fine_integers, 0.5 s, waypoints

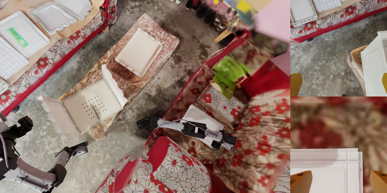R -371 -775 70, -48 -30 -82, -54 84 1, 67. L 253 381 393, 65 9 -75, 14 -99 0, 94. Camera 78 -73 1180, 11 -23 -97, -36 -91 18
-37143,-77478,7049,7189,-24487,2170,6729,25321,38112,39269,-28933,-2038,-10826,9400

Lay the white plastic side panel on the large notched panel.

-39449,-79132,4886,7221,-24438,2196,6758,25323,38109,39271,-28933,-2035,-10828,9400
